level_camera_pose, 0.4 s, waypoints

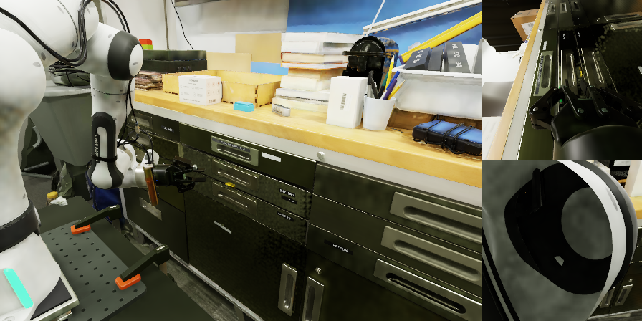R -128 407 865, 100 -4 -6, 5 99 9, 36. Camera 535, 1 38 93, 100 -1 0
R468602466600496494505599509036

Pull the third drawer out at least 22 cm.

R484619461598495482506599508035
